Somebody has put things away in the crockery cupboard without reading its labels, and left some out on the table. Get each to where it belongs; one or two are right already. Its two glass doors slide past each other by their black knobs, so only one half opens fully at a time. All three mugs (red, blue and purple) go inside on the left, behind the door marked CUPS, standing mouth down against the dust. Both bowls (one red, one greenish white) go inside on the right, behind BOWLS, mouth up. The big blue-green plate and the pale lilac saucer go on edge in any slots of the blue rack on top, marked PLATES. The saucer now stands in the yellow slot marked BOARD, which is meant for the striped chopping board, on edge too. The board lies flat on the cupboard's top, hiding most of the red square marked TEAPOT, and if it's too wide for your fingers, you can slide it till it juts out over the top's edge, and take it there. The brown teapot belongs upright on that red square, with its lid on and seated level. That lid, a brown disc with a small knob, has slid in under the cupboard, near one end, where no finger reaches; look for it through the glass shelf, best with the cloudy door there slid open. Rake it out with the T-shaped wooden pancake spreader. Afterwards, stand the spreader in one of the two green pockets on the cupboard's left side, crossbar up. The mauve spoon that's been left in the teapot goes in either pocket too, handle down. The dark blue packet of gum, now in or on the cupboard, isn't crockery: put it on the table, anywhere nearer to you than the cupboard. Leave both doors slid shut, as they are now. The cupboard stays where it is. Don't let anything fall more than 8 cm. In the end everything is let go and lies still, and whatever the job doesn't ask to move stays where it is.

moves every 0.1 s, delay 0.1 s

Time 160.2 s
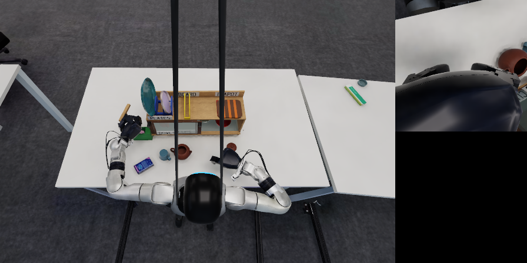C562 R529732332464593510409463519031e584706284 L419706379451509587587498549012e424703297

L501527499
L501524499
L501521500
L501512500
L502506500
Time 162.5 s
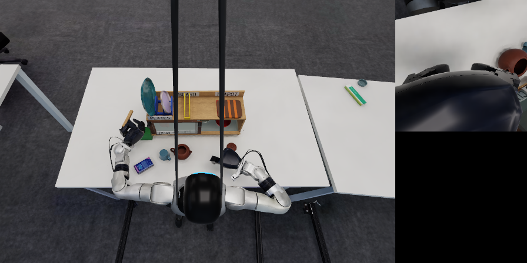C562 R529732332464593510409463519031e584706284 L419718379451508587587499549038e426710298

L500500500500500500506
R505502509501503497500 L503500495500500500506
R511505518502507494500 L506500489500500500505
R521511534501514489500 L511497482501500500505
R529516545499520485500 L514493480502500500505
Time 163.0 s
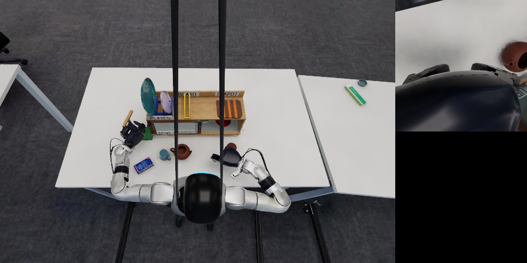C562 R532732336469594514409466523031e584707287 L420720376451510587587501549039e426709295

R537518555495526483500 L515493476500500495505
R541521558490530482500 L515492474498500492505
R542524554486530485500 L515492482492499483505
R541527549484530487500 L515490492487498477505
R530531530487522491500 L513492498484498475505
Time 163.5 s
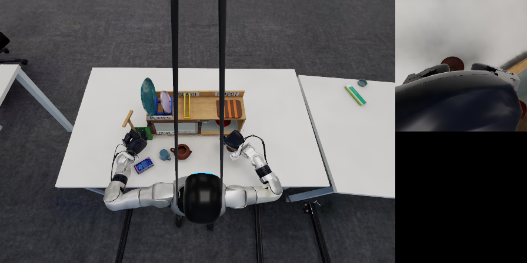C562 R546739360495599511419490558031e581713299 L425719365452522585586496550039e423702286

R517531514491515494500 L512496498483498477505
R509520503496507496500 L510497499484498479505
R504507502499503498500 L509498499484498481505
R503500501 L508497498485498482505
R502498502 L508496497486498483505
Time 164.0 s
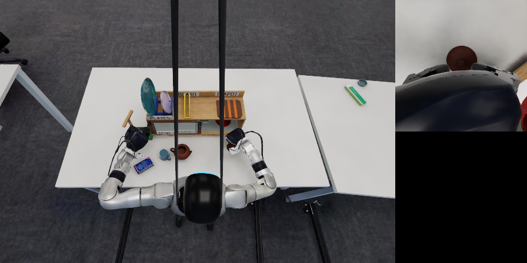C562 R552748365502600499430502571031e578717304 L430718364461557572581485556039e423691286

R501498502 L509494497488499484505
R501498502 L510492498489500485505
R500498501 L509492497491501488505
R501498501 L507493495492501489505
R500498501 L505494495494501491505
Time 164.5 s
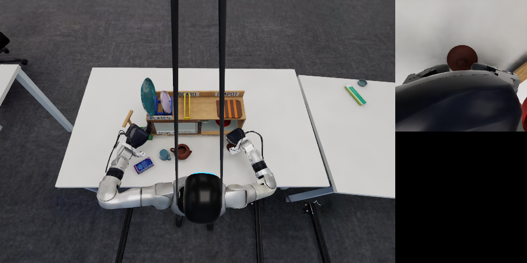C562 R552748365503600499430502571031e578717304 L434716362474576560578480559039e423687285

L504494495495501492505
L503495495496501494505
L502495495497501494505
L501496496498500495505
L501497497498500496505
